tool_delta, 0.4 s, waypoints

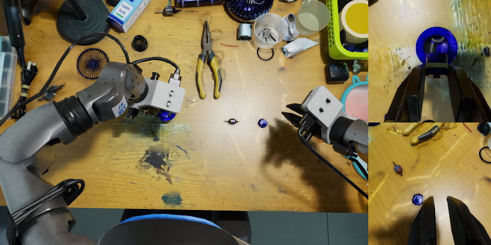R 214 629 120, -59 67 45, 61 1 79, 14. L -60 673 140, 28 95 -9, -26 -1 -97, 22. Camera 714, 0 99 15, 100 0 0

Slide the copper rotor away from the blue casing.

R502504496496500504501 L499500502499499499489
